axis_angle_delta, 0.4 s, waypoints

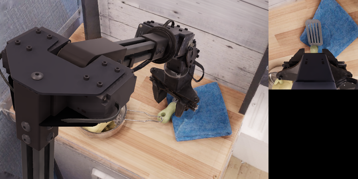R 324 -29 36, 0 -1 -100, -27 -96 1, 37. Camera -26 -140 586, 51 27 -82, 47 -88 0

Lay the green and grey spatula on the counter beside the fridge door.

position: 0.1 0.0 -1.4; rotation: 0.16 -0.56 -0.82 0.2; gripper: 3.6
